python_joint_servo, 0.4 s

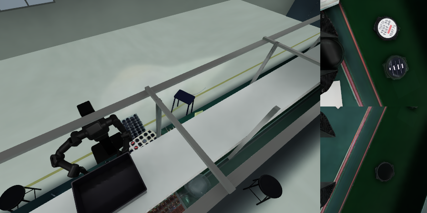R joints 1 -59 7 -125 -84 70 -28, 374 -279 90, 38 17 -91, 42 -91 1, 74. L joints -17 11 -21 -102 89 89 75, 393 68 39, 33 -12 -94, -38 -93 -2, 56. Camera 1167 133 2054, -53 34 -78, 54 84 0
right.servo_j([0.015, -1.037, 0.121, -2.181, -1.470, 1.223, -0.495])
right.gripper.move(0.074)
left.servo_j([-0.293, 0.195, -0.367, -1.783, 1.547, 1.558, 1.306])
left.gripper.move(0.056)

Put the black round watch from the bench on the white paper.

right.servo_j([0.009, -1.061, 0.146, -2.180, -1.482, 1.191, -0.501])
left.servo_j([0.003, 0.250, -0.477, -2.080, 1.609, 1.367, 1.494])
left.gripper.move(0.049)
